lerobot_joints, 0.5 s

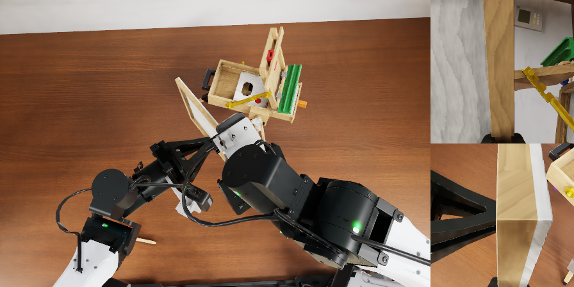R joints 59 73 88 -62 21 18, 219 -5 340, 64 36 -68, 53 -85 5, 8. L joints -21 59 23 40 37 75, 268 37 279, 53 -84 6, -16 -17 -97, 9. Camera 27 32 896, 37 -2 -93, -5 -100 0
{"right_j1.pos": 59.4, "right_j2.pos": 73.1, "right_j3.pos": 88.4, "right_j4.pos": -62.2, "right_j5.pos": 21.1, "right_j6.pos": 17.5, "right_grip.pos": 8, "left_j1.pos": -20.6, "left_j2.pos": 58.6, "left_j3.pos": 22.8, "left_j4.pos": 39.7, "left_j5.pos": 36.6, "left_j6.pos": 75.3, "left_grip.pos": 10}

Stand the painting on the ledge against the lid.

{"right_j1.pos": 59.4, "right_j2.pos": 73.3, "right_j3.pos": 88.4, "right_j4.pos": -62.4, "right_j5.pos": 21.1, "right_j6.pos": 17.5, "right_grip.pos": 0, "left_j1.pos": -19.0, "left_j2.pos": 56.3, "left_j3.pos": 21.7, "left_j4.pos": 38.5, "left_j5.pos": 38.3, "left_j6.pos": 75.0, "left_grip.pos": 30}
